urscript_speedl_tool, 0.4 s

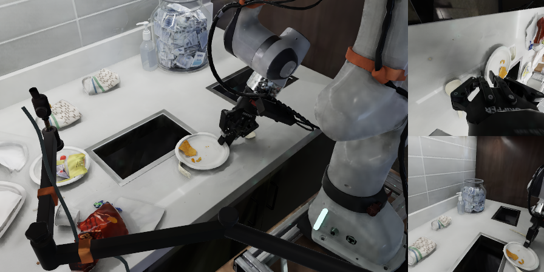R 67 706 808, -51 83 -24, -75 -56 -35, 23. Camera 726, 1 65 76, 100 -1 0

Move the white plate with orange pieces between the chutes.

speedl(in_tool([0.000, 0.000, 0.000, 0.00, 0.00, 0.00]), a=5)
rq_move(191)
